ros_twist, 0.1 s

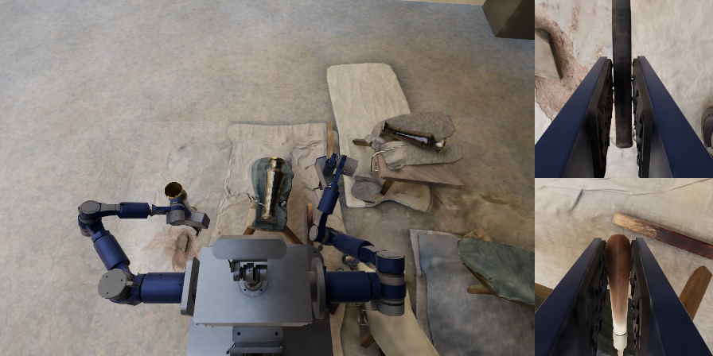R 494 -286 351, 16 -4 -99, -96 -25 -15, 11. L 336 307 230, 1 -5 -100, -20 -98 4, 9. Camera -120 -44 1502, 50 1 -87, 0 -100 -1

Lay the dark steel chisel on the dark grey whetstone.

right_twist: {linear: {x: 0.013, y: 0.047, z: 0.021}, angular: {x: 0.08, y: 0.03, z: -0.04}}
right_gripper: {position: 0.000}
left_twist: {linear: {x: -0.018, y: 0.056, z: -0.038}, angular: {x: 0.00, y: 0.00, z: 0.00}}
left_gripper: {position: 0.000}
